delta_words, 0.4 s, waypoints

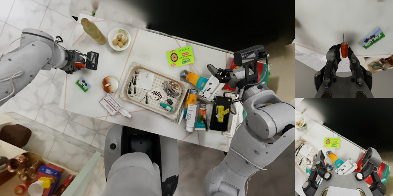R 274 530 104, -26 58 77, 95 1 31, 121. L -311 670 104, 1 100 0, -14 0 -99, 18. Camera 705, 0 100 -7, 100 0 0

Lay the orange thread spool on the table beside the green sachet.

L down 5 tipaway 0 close 18
